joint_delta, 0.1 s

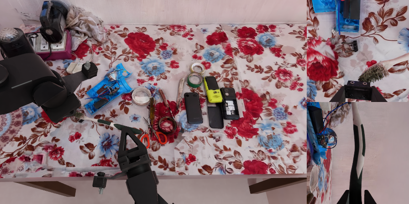R joints -13 24 49 -93 70 -8 27, 456 -67 91, 94 32 6, -8 5 100, 14. L joints 83 -21 -105 82 83 14 -68, 509 74 122, 15 1 -99, -76 -64 -12, 25. Camera 264 -127 592, 48 -1 -87, -2 -100 1

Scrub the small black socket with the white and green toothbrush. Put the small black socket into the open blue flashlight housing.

R504507493489488489494486 L500500499500500500500475
